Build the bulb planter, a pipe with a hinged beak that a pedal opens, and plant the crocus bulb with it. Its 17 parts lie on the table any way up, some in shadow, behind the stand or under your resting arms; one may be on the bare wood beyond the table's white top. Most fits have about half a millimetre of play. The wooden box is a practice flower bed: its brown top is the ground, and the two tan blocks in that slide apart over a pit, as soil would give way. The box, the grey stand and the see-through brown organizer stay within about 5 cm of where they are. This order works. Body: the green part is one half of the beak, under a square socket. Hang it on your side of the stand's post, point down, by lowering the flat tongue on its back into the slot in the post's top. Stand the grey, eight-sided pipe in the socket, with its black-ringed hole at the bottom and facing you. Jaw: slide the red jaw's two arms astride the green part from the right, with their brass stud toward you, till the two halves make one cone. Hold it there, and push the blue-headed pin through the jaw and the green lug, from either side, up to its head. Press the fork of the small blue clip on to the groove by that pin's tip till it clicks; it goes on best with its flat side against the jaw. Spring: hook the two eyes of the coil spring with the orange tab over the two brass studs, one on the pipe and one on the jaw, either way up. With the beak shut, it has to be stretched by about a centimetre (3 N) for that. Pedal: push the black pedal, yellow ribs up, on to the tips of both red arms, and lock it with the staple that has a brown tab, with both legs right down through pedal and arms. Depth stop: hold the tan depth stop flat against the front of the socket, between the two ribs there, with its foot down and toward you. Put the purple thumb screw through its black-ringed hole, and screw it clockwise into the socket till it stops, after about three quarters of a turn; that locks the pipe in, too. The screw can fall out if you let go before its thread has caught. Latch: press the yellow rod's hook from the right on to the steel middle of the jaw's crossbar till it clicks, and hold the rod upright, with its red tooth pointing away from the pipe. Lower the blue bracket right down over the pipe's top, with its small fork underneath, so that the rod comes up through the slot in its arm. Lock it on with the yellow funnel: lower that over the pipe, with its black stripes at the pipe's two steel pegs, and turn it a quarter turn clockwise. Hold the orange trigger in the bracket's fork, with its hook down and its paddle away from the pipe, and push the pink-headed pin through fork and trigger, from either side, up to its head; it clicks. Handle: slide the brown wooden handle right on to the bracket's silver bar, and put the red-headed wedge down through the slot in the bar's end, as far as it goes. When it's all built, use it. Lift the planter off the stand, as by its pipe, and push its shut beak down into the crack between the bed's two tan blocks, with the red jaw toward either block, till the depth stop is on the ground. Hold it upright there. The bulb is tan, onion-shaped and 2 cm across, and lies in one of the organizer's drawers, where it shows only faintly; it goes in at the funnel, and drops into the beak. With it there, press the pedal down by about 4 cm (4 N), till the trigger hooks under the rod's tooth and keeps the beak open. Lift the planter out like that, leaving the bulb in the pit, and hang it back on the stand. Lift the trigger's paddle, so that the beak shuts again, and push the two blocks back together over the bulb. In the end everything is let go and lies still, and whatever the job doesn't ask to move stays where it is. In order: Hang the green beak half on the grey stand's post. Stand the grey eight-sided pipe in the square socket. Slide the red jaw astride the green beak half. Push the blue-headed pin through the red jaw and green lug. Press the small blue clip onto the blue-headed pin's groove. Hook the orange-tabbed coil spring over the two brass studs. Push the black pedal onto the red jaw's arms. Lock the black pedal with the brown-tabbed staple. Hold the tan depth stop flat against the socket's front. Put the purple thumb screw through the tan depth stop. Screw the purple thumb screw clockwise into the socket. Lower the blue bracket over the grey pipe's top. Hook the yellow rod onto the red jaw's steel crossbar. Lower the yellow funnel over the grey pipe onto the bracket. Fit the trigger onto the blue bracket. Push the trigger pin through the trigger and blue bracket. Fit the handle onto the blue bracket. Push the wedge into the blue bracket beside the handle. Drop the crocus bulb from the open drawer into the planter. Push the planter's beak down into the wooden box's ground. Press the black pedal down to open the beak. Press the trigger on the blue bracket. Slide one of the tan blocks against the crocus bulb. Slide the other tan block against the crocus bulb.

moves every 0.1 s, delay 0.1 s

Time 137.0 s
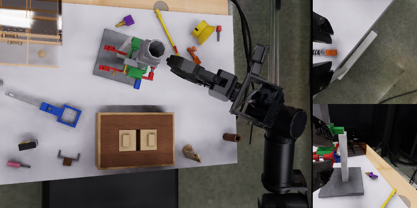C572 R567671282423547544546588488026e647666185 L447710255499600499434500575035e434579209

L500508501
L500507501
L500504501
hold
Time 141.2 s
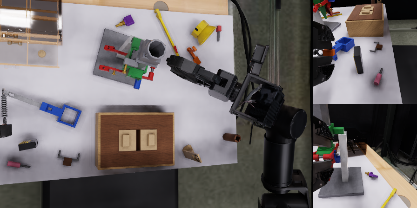C572 R567671282423547544546588488026e647666185 L474686239577563508437578494013e426583185

L519490500495487486490
L519491498495487486490
L519491500495487486490
L518491499495488486490
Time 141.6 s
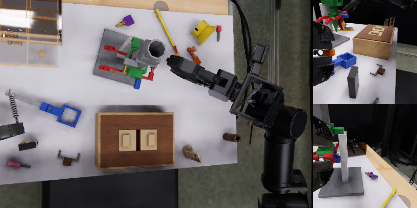C572 R567671282423547544546588488026e647666185 L482682240586547520457588479013e425585183

L518491501495488486490
L519491501494488486490
L518491502494488486490
L518492502493488486490
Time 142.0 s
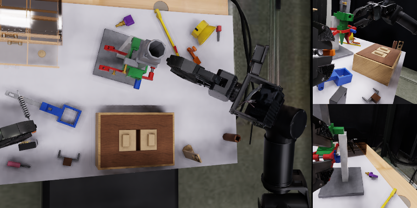C572 R567671282423547544546588488026e647666185 L490678241589531532480592467013e425587182

L518492502493488486490
L518492503493488486490
L517493503493488486490
L516493504493488486490
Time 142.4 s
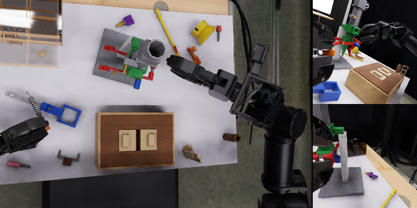C572 R567671282423547544546588488026e647666185 L497674243587517545505590457013e424591182

L516493504493489486490
L516493505493489486490
L516493506492489485490
L516493507492489485490
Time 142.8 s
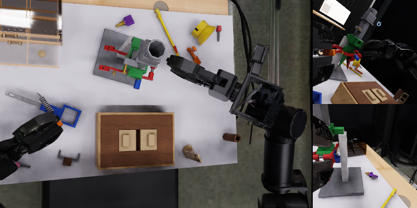C572 R567671282423547544546588488026e647666185 L503671246581505558530582451013e424597181

L515493507492489485490
L514494508492490485490
L514494508492490485490
L514494508492490485490
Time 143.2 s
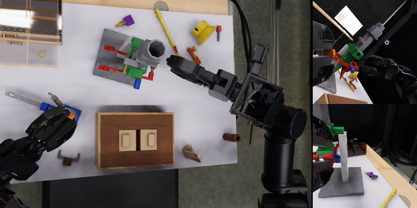C572 R567671282423547544546588488026e647666185 L509668250572495569554567449013e424605179

L514494509492491485490
L513495510492491485490
L513495510492491485490
L513495510491491484490
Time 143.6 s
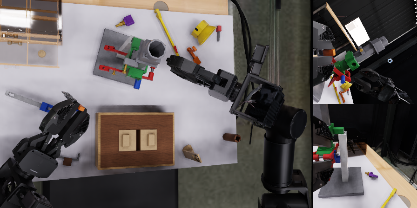C572 R567671282423547544546588488026e647666185 L514665254560489579573548451013e425614177

L512495511491491484490
L512495511491492485490
L511495511492492485490
L511495511492492484490
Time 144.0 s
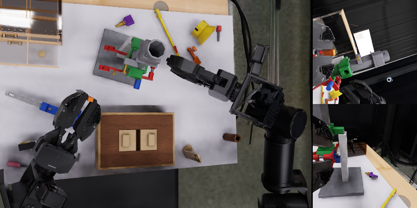C572 R567671282423547544546588488026e647666185 L519663259547487587587525456013e428625174

L511496512491492484490
L510495513491493484490
L510494513492493484490
L510495513492493484490
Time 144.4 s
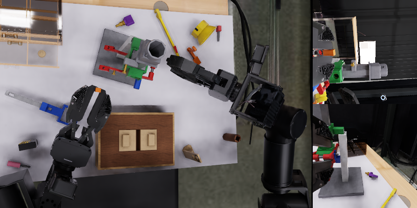C572 R567671282423547544546588488026e647666185 L523661264535488593593499465013e432635173

L509495513492493484490
L508495511493494486490
L506496508495496490490
L504498507497498495490
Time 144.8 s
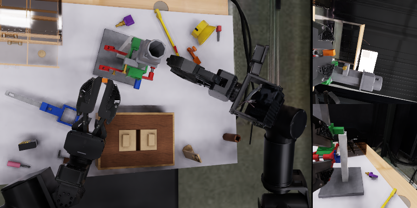C572 R567671282423547544546588488026e647666185 L526659269526492596594477473013e437643172

L502500507
L501500508500499499490
L501499508
L501500508499499499490
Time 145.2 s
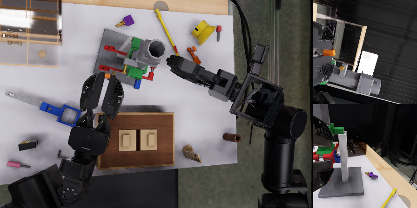C572 R567671282423547544546588488026e647666185 L527659271524492597593475474013e439646173

L501500507
L501499504
L500499502
hold
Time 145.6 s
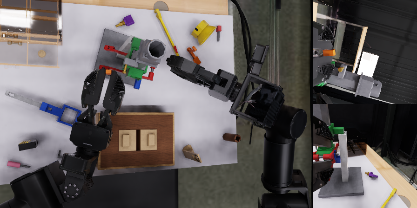C572 R567671282423547544546588488026e647666185 L527659273524493597593474475013e439646174

hold
L500500504497501501490
L501500507495502503490
L500497506496502503490
L500497503
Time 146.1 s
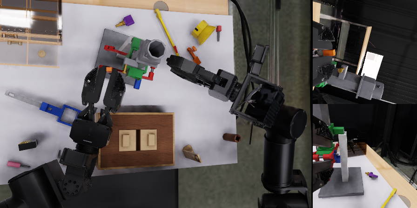C572 R567671282423547544546588488026e647666185 L528660275526499597593474475013e438645175

hold
hold
hold
L499501501
L498501501
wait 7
